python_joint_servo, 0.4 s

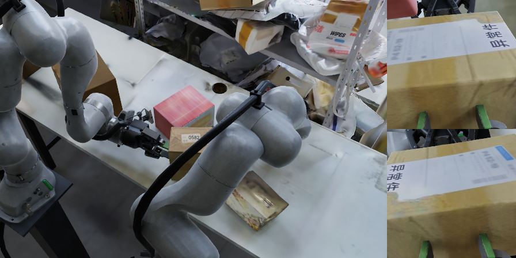R joints -14 47 6 -98 32 63 -67, 379 -208 134, -79 62 -2, 1 -2 -100, 51. L joints -26 20 3 -157 -120 91 88, 304 -71 132, 13 -99 0, 0 0 100, 51. Camera -303 -552 1260, 51 32 -79, 54 -84 0
right.servo_j([-0.251, 0.827, 0.108, -1.704, 0.553, 1.093, -1.161])
right.gripper.move(0.051)
left.servo_j([-0.457, 0.357, 0.059, -2.739, -2.102, 1.583, 1.542])
left.gripper.move(0.051)

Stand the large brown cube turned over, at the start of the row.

right.servo_j([-0.248, 0.807, 0.120, -1.729, 0.578, 1.085, -1.145])
left.servo_j([-0.465, 0.316, 0.046, -2.739, -2.125, 1.607, 1.507])
